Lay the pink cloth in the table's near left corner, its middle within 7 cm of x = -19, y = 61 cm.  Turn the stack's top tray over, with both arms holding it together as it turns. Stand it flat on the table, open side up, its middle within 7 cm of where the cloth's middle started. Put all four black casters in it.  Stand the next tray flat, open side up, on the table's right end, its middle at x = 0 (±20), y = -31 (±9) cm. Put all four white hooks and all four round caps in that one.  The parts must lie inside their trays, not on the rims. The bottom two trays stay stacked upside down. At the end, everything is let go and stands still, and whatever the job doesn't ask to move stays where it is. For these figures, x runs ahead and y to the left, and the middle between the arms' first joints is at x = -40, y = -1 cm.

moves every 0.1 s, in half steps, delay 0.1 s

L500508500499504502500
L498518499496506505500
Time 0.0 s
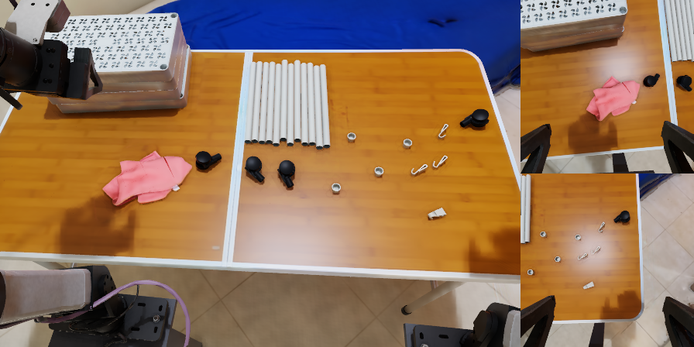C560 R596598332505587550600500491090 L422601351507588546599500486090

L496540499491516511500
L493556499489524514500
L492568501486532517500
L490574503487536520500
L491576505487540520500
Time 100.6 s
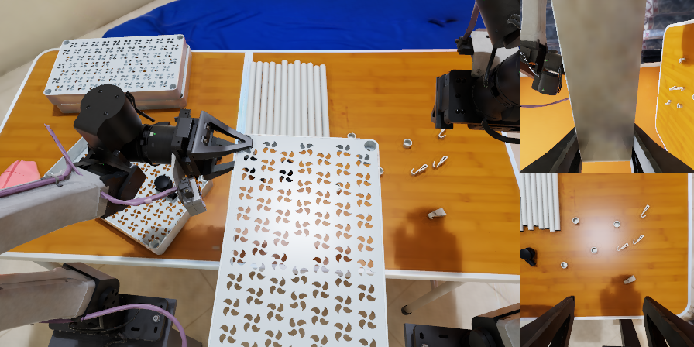C560 R564609337502592540600502490057 L491609324599499488502600505035

L506516505423496513490
L505516504406496515490
L505516504389498517490
L504516501375498518490
L504516501357500519490
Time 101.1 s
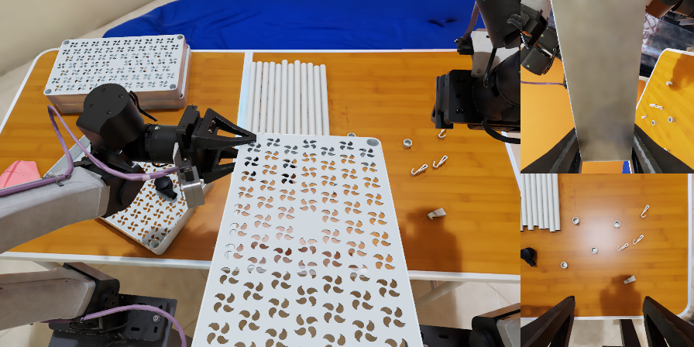C560 R564609337502592540600502490057 L491609325599499489496591458035

L504514501343500520490
L504514501354500519490
L503512500371498517490
L503512500388498515490
L503512500396498514490
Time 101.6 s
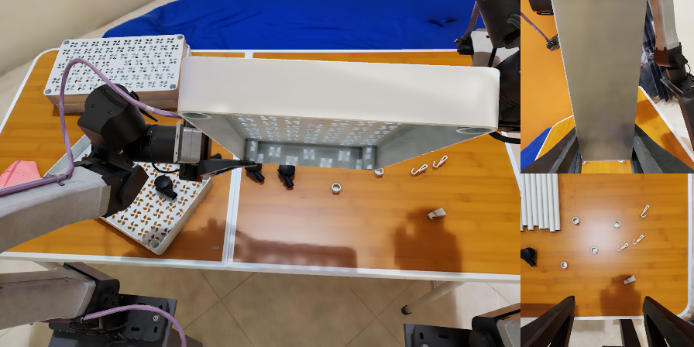C560 R564609337502592540600502490057 L492609325599499489490538408035

L503510500402500514490
L502508497406500512490
L502506497409500512490
L502504497412500511490
L502504497392500514490
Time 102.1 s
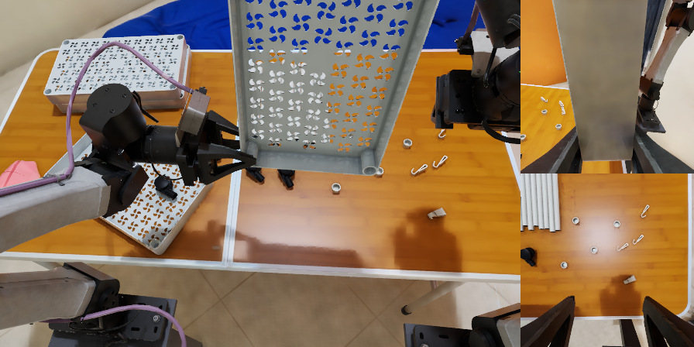C560 R564609337502592540600502490057 L492610326599500489489477403035

L502504497375500515490
L502500497371500514490
L502498497374500514490
L502496497389500511490
L502496497402500511490
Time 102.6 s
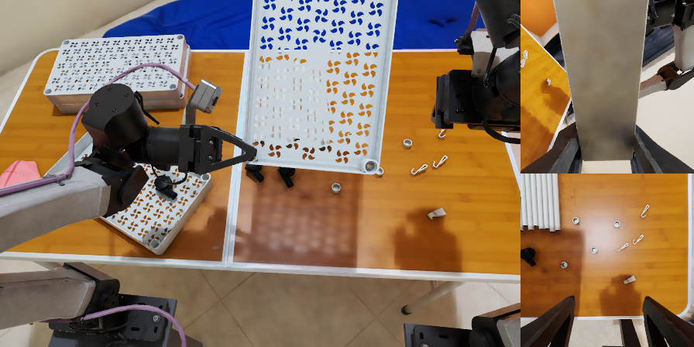C560 R564609337502592540600502490057 L492611326599500489496410457035

L502494497417500508490
L502492497428498507490
R488500508 L502502497458498502490
R478500518 L502512497483498499490
R458498536497502500500 L502534497
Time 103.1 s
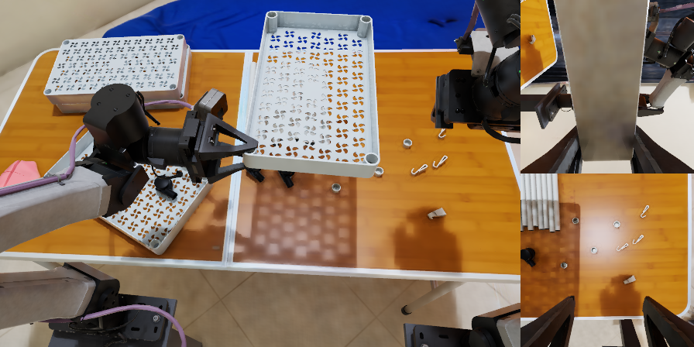C560 R564609337503592539600501490057 L492613327599501489501400504035

R440496547494502501500 L502552494514500496490
R429496553493504502500 L501562493522500495490
R432498550492506501500 L501558493526500493490
R437498544492506501500 L501536493533500491490
R443500536490506500500 L501516493536500490490
